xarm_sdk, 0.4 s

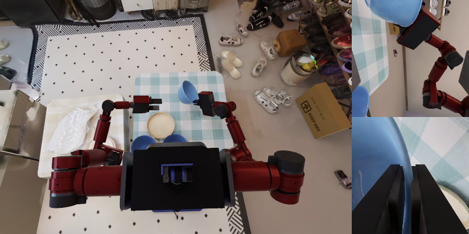R 496 -143 167, 42 61 -67, -69 -26 -67, 5. L 431 95 292, 10 -96 -26, 2 -26 97, 78. Camera -37 6 1328, 35 -1 -94, -3 -100 0
right.set_servo_cartesian([496.4, -142.6, 167.2, -134.8, 18.5, -51.9])
right.set_gripper_position(49)
left.set_servo_cartesian([431.0, 95.0, 292.4, 104.9, -0.6, 6.0])
left.set_gripper_position(848)

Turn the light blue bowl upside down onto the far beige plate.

right.set_servo_cartesian([446.8, -120.3, 187.0, -129.0, 42.0, -52.6])
right.set_gripper_position(0)
left.set_servo_cartesian([432.0, 85.9, 290.3, 104.9, -0.6, 6.0])
left.set_gripper_position(850)
